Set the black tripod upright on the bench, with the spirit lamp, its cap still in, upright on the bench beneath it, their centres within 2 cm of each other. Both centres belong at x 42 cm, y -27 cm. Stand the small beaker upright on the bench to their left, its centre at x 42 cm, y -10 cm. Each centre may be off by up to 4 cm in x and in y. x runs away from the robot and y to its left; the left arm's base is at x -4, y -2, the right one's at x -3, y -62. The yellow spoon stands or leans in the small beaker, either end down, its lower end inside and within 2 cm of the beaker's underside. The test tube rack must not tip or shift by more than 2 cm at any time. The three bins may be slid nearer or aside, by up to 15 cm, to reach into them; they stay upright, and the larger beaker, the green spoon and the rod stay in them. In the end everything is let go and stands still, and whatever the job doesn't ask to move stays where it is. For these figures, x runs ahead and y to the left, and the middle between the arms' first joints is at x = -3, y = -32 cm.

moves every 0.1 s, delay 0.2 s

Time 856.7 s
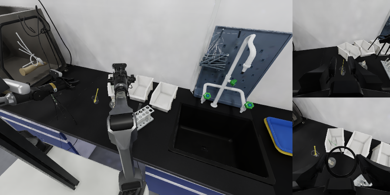C542 R460621426486565575598501518078 L390617424547525585587501451029

R472486504502495501490 L504515508496500502500
R476484503503496501490 L504515508496500502500
R480483502504496501490 L505515508496500502500
R484484501503497501490 L504515508496500502500
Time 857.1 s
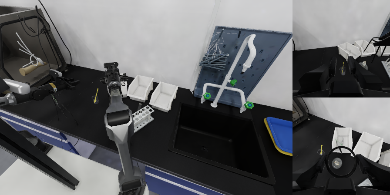C542 R448622428481567571597500525078 L389617424546525585588501452029

R487486501503498501490 L504515508496500502500
R489488500503498501490 L504515508496500502500
R490490500504498502490 L504515508496500502500
R490490500504498502490 L504515508495500501500
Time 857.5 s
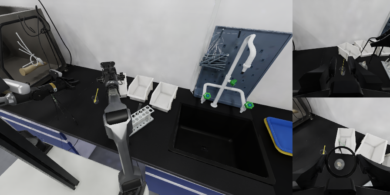C542 R444621429479567571596500528078 L390617424547525585588501452029

R489490500504498502490 L504515508495500501500
R490489500504498502490 L504515508496500502500
R492488500504499502490 L504515508496499502500
R495488500504499502490 L503515508496499502500
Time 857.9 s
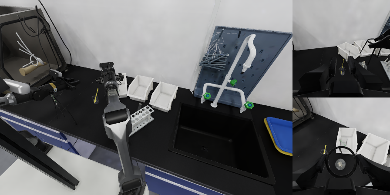C542 R442622429478568570596500529078 L390617424547525585587501451029

R496487501504499502490 L503515508496499502500
R497487501504499502490 L503515508496499502500
R497486501504500502490 L504515508496500502500
R497485500504500502490 L504515508496500502500
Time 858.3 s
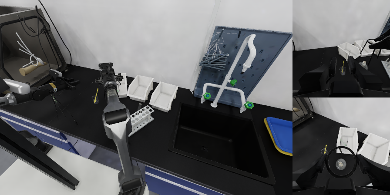C542 R441623429478568570595500530078 L390617424546525585588501452029

R497485500504500502490 L504515508496500502500
R497485500504499502490 L504515508496500502500
R497485500504499502490 L504515508495500501500
R497485500504499502490 L505515508495500501500
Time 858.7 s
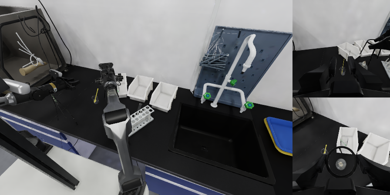C542 R441623429478568570595500530078 L390617424547525585588501452029

R497485500504500502490 L504515508496500502500
R497485500504500502490 L504515508496500502500
R497485500504500502490 L504515508496499502500
R497485500504499502490 L503515508496499502500
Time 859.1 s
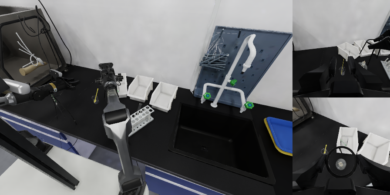C542 R441623429478568570595500530078 L390617424547525585587501451029

R497485500504499502490 L503515508496499502500
R497485500504499502490 L503515508496500502500
R497485500504500502490 L504515508496500502500
R497485500504500502490 L504515508495500501500
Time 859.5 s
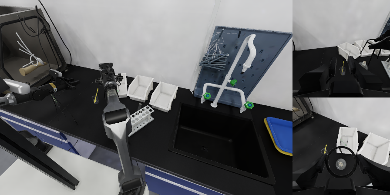C542 R441623429478568570595500530078 L390617424546525585588501452029

R497485500504500502490 L504515508496500502500
R497485500504499502490 L504515508496500501500
R497485500504499502490 L504515508496499502500
R497485500504499502490 L503515508496499502500
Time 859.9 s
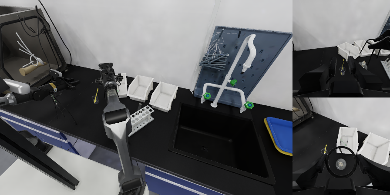C542 R441623429478568570595500530078 L390617424547525585587501451029

R497485500504500502490 L503515508496499502500
R497485500504500502490 L504515508495499501500
R497485500504499502490 L504515508495500501500
R497485500504499502490 L504515508496500502500
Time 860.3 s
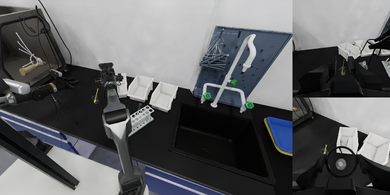C542 R441623429478568570595500530078 L390617424546525585588501452029

R497485500504499502490 L504515508496500502500
R497485500504500502490 L504515508496500502500
R497485500504500502490 L504515508496500502500
R497485500504499502490 L504515508496500502500
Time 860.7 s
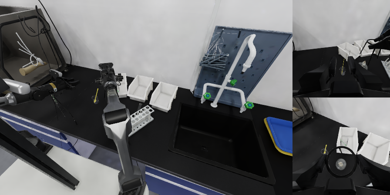C542 R441623429478568570595500530078 L390617424547525585587501452029

R495497502504499502490 L504515508496500502500
R493509503504499502490 L504515508495500501500
R492519504505499502490 L504515508495499501500
R491523503505499502490 L504515508496499502500
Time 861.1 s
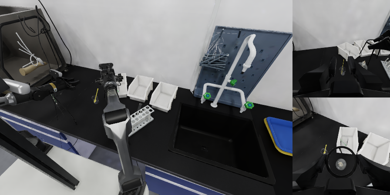C542 R441625429478568570595500530078 L390617424547525585587501451029

R492523503505499502490 L503515508496499502500
R493521504505499502490 L503515508496499502500
R494521505505499502490 L504515508496500502500
R494522505505499502490 L504515508496500502500
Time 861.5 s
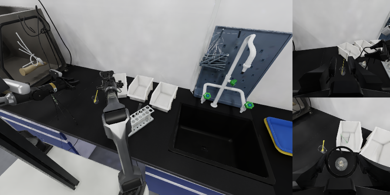C542 R440638429478569569595500531078 L390617424546525585588501452029

R495521504504499502490 L504515508496500502500
R495519503504499502490 L504515508496500502500
R495512502504499502490 L504515508496500501500
R495506502505499502490 L504515508495500501500
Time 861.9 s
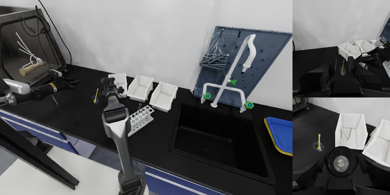C542 R439651429478569569595500531078 L390617424547525585588501452029

R495502502505500502490 L504515508496500502500
R495500502505500503490 L504515508496500502500
R496502501504500503490 L503515508496499502500
R497506500503499502490 L503515508496499502500
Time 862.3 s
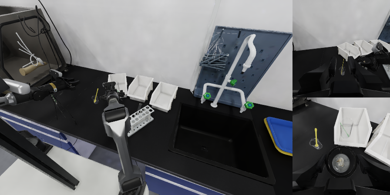C542 R439657429477568570595500531078 L390617424547525585587501451029

R497505499501500501522 L504515508496499502500
R498504499500499500522 L504515508496499502500
R498504498499500500518 L504515508495500501500
R498502498 L504515508495500501500
